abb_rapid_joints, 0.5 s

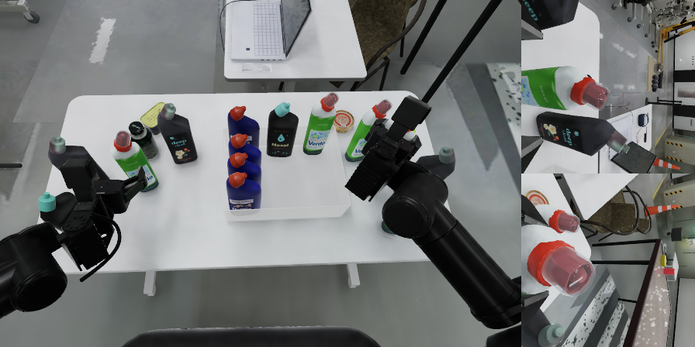R joints -24 -42 33 -109 -75 16 -83, 557 -339 273, 70 -57 -42, -63 -77 0, 65. L joints -23 71 -58 -118 75 -3 47, 507 295 203, 90 3 -43, 3 -100 1, 97. Camera 146 -7 851, 47 -3 -88, -2 -100 2
T_ROB_R: MoveAbsJ [-23.8,-41.8,32.9,-108.6,-74.5,16.4,-82.7], vmax, fine, tool0;
T_ROB_R: g_MoveTo 65.3;
T_ROB_L: MoveAbsJ [-22.7,71.1,-57.6,-118.5,75.4,-2.6,47.1], vmax, fine, tool0;
T_ROB_L: g_MoveTo 96.8;

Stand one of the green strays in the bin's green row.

T_ROB_R: MoveAbsJ [-24.3,-42.6,34.9,-114.6,-76.3,20.1,-80.0], vmax, fine, tool0;
T_ROB_R: g_MoveTo 24.6;
T_ROB_L: g_MoveTo 96.1;
